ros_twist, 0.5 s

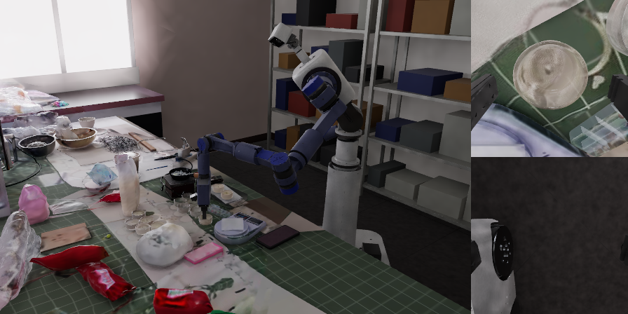R 270 -432 -267, 24 -2 -97, -1 -100 2, 82. L 553 540 51, 0 0 -100, 18 -98 0, 72. Base. Head 26 61. Camera 184 2026 839, 15 -93 -34, -99 -16 0

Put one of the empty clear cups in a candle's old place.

right_twist: {linear: {x: 0.000, y: 0.000, z: 0.000}, angular: {x: 0.00, y: 0.00, z: 0.00}}
right_gripper: {position: 0.081}
left_twist: {linear: {x: 0.001, y: 0.000, z: -0.048}, angular: {x: 0.00, y: 0.00, z: 0.01}}
left_gripper: {position: 0.068}
cmd_vel: {linear: {x: 0.000, y: 0.000}, angular: {z: 0.000}}
head: {pan: 0.00, tilt: 0.00}
